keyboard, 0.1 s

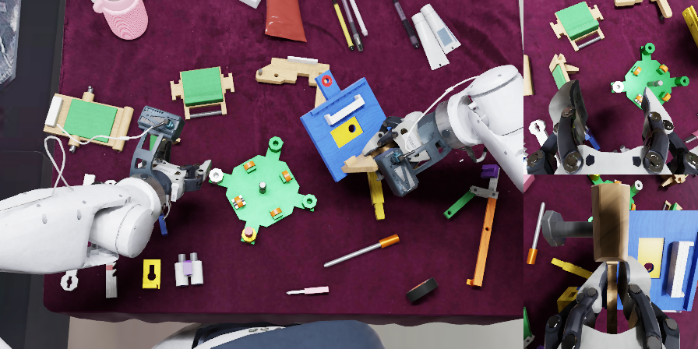R 184 1136 315, -70 71 -11, -50 -37 79, 11. L -125 1176 318, 38 71 59, 92 -20 -34, 70. Camera 1326, 0 97 24, 100 0 0

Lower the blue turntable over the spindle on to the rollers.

R> a23 f11 s7 k1 q6 l4 x11 L> x1
